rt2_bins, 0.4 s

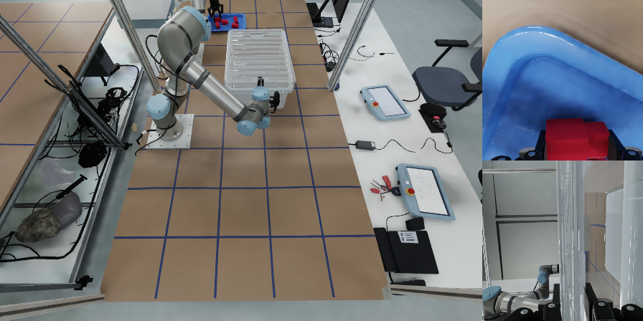R 520 -186 216, 1 100 -5, 0 -5 -100, 23. L 215 811 27, 12 -22 -97, 86 51 -1, 56. Camera 424 -1124 1007, -1 48 -87, 100 0 -1

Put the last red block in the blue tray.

0 128 115 127 128 128 128 153 128 128 133 128 128 128 42
